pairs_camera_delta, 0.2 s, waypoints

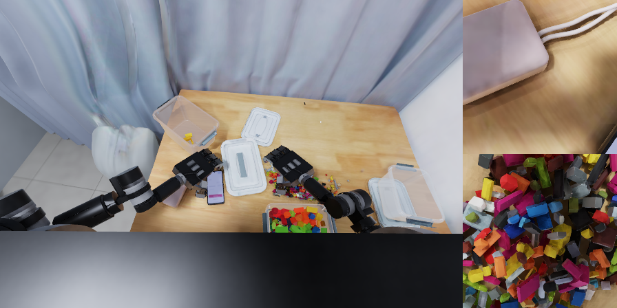R 235 128 928, -68 38 63, 41 -51 76, 117, tips -36 84 168, 67 209 226, 64 237 201, 60 255 169. L -137 135 911, 66 54 52, 18 56 -81, 114, tips -31 -93 163, 48 -213 208, 41 -240 184, 39 -258 152. Base. Camera 914, 0 -50 -86

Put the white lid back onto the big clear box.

R: position x=+0 y=+0 z=+0 rotation rx=+0.1 ry=+0.0 rz=+0.0 thumb thumb_x=+0 thumb_y=+0 thumb_z=+0 index index_x=+0 index_y=+0 index_z=+0 middle middle_x=+0 middle_y=+0 middle_z=+0 ring ring_x=+0 ring_y=+0 ring_z=+0 | L: position x=+2 y=-5 z=+5 grip=-1 thumb thumb_x=+0 thumb_y=+0 thumb_z=+0 index index_x=+0 index_y=+0 index_z=+0 middle middle_x=-1 middle_y=+0 middle_z=+0 ring ring_x=-1 ring_y=+0 ring_z=+0 | base forward=+0 left=+0 turn_left=+0.0
